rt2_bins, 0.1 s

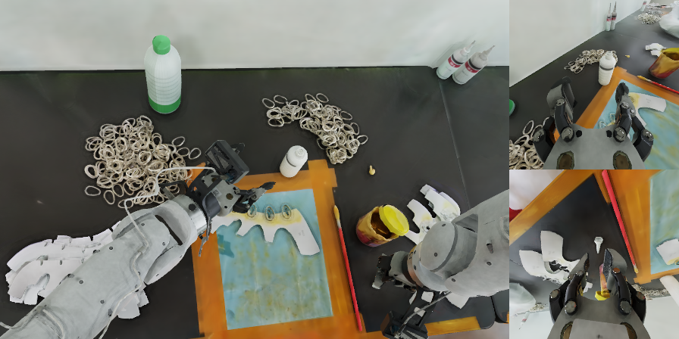R 237 -195 45, -1 1 -100, 41 91 0, 27. L 438 61 91, 62 -76 -20, -77 -64 1, 76. Camera 149 193 885, 33 -16 -93, -4 -99 15

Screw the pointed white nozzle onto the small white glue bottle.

0 128 128 128 128 128 128 201 126 123 128 127 129 124 94
